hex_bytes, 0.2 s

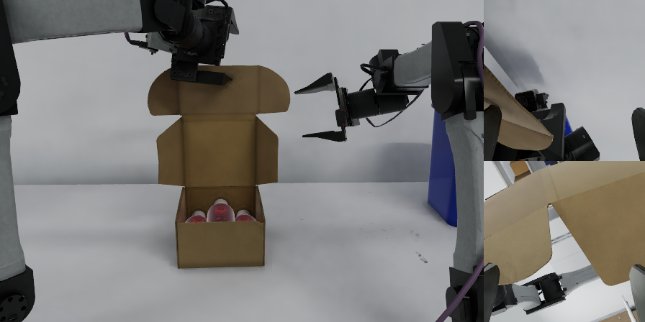R 132 204 836, -94 26 23, 16 91 -37, 87. L -27 85 833, 20 32 92, 14 -94 30, 87. Camera 464, 0 35 94, 100 0 0

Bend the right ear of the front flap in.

7E48078357F98107FD000800800800800800800000
